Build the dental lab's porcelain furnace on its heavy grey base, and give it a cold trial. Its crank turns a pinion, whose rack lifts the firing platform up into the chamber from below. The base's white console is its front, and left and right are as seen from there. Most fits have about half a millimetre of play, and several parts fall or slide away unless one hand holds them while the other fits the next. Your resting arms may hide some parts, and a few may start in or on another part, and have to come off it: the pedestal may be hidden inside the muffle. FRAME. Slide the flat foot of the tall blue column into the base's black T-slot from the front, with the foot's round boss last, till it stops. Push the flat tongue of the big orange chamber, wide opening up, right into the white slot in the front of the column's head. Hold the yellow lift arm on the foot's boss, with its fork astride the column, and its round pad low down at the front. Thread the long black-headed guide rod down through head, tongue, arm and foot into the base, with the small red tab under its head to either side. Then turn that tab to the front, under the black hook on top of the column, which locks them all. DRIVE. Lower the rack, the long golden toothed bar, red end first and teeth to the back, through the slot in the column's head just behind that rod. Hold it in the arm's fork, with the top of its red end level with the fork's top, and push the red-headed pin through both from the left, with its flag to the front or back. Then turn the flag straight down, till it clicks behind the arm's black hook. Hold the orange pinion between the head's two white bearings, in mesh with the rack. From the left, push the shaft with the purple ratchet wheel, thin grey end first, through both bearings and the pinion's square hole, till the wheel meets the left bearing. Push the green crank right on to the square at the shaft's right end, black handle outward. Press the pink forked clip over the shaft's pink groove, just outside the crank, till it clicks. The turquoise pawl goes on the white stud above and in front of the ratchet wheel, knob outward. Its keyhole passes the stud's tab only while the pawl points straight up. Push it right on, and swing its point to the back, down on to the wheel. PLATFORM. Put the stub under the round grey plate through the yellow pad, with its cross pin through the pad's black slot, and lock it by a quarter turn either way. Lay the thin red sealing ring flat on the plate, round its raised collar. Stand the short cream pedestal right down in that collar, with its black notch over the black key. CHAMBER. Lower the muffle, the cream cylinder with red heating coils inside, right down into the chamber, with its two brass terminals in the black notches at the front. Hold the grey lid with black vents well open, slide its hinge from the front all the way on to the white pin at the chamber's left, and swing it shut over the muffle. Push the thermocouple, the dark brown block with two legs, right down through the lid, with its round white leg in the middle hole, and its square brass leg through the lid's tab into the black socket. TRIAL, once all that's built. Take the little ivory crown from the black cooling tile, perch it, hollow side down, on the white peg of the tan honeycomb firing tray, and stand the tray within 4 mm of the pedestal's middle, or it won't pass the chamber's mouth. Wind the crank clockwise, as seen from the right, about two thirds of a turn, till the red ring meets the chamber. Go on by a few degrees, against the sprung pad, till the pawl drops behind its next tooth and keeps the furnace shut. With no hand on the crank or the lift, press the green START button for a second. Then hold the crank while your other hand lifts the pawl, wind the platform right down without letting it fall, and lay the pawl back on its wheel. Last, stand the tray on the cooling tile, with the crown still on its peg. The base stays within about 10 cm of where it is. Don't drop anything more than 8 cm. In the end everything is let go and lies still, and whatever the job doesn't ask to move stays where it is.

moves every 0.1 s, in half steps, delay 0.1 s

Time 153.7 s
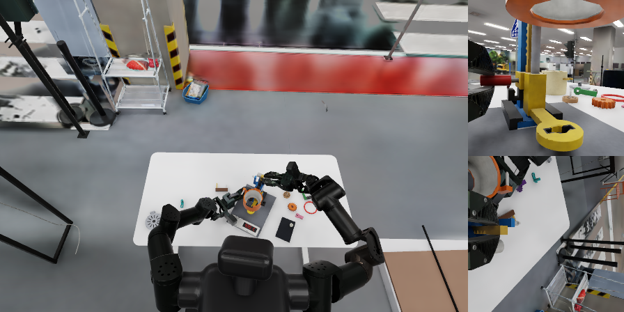C556 R542785411423549541547500588012e626755307 L531831418582511557494599489015e437764335

L504500497
hold
L507500496
L511500494498504498490
L515500491
L516500491
L520500488
